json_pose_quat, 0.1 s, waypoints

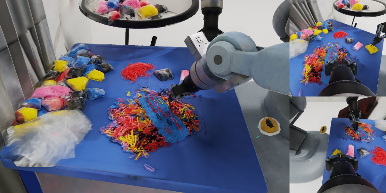R 245 -107 40, 1 58 -81, 100 0 1, 7. L 374 92 39, 33 -48 -81, -82 -57 0, 15. Camera 420 707 558, 4 -77 -64, -100 -6 1
{"right": {"position": [0.245, -0.107, 0.040], "rotation": [0.212, -0.671, -0.676, -0.219], "gripper": 0.007}, "left": {"position": [0.374, 0.092, 0.039], "rotation": [0.141, 0.845, -0.440, 0.270], "gripper": 0.015}}

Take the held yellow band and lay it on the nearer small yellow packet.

{"right": {"position": [0.242, -0.112, 0.028], "rotation": [0.213, -0.673, -0.675, -0.214], "gripper": 0.002}, "left": {"position": [0.389, 0.102, 0.035], "rotation": [0.127, 0.862, -0.408, 0.273], "gripper": 0.016}}
